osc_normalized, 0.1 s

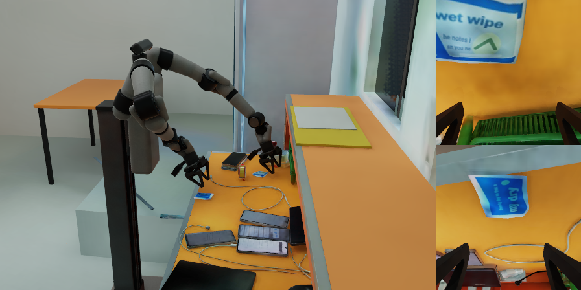R 263 -126 70, 50 -10 -86, 20 98 0, 73. L 563 125 34, 40 -15 -90, 36 93 0, 89. Camera 482 -1755 828, -9 93 -34, 100 10 0

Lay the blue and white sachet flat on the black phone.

[0.000, 0.000, 0.000, 0.000, 0.000, 0.000, -0.64, 0.000, 0.000, 0.000, 0.000, 0.000, 0.000, -1.00]
